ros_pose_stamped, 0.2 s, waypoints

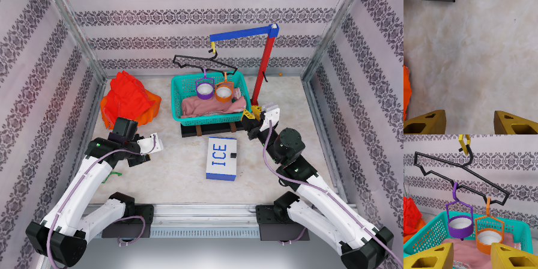R 272 -152 339, 90 44 3, 44 -90 -6, 26. L 203 223 184, 42 -20 -88, -88 -31 -35, 34. Camera -164 -4 945, 50 2 -87, 0 -100 -2
right_pose: {position: {x: 0.2724, y: -0.1517, z: 0.3394}, orientation: {x: -0.683, y: -0.137, z: -0.694, w: 0.180}}
right_gripper: {position: 0.0257}
left_pose: {position: {x: 0.2028, y: 0.2235, z: 0.1838}, orientation: {x: -0.773, y: 0.587, z: -0.235, w: 0.048}}
left_gripper: {position: 0.0340}

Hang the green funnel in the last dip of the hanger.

right_pose: {position: {x: 0.2518, y: -0.1427, z: 0.3646}, orientation: {x: -0.610, y: -0.177, z: -0.742, w: 0.216}}
right_gripper: {position: 0.0259}
left_pose: {position: {x: 0.1923, y: 0.2574, z: 0.1644}, orientation: {x: -0.757, y: 0.636, z: -0.146, w: 0.046}}
